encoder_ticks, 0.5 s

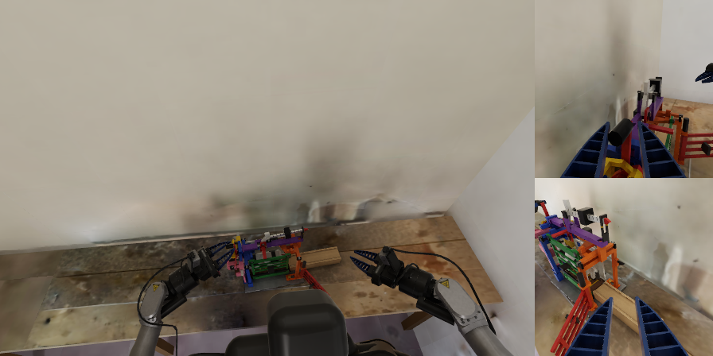R joints 64 -75 -57 -128 19 -37 7, 329 -280 269, 67 67 -33, 71 -71 0, 24. L joints -3 54 2 -108 -30 -46 -1, 408 164 273, 47 -87 17, -88 -47 3, 29. Camera -65 41 1203, 65 -4 -76, -9 -100 -3
2773,1191,1404,586,2260,1626,2127,24,2011,2668,2076,823,1703,1525,2033,29

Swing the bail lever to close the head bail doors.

2773,1191,1404,586,2260,1626,2127,24,2089,2593,2146,761,1620,1492,2253,30
